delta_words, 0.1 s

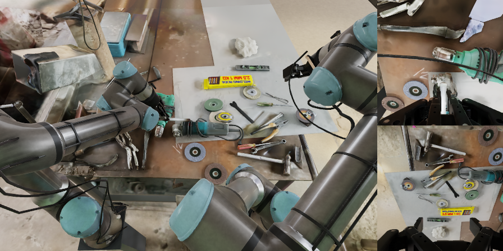R 360 535 539, -1 88 48, -100 -1 -1, 87. L -111 823 590, 41 91 -1, -6 4 100, 13. Camera 969, -1 83 55, 100 1 0

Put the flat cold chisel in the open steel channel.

R open 1 L left 114 up 3 away 22 tipaway 1 ccw 24 tipleft 2 close 12
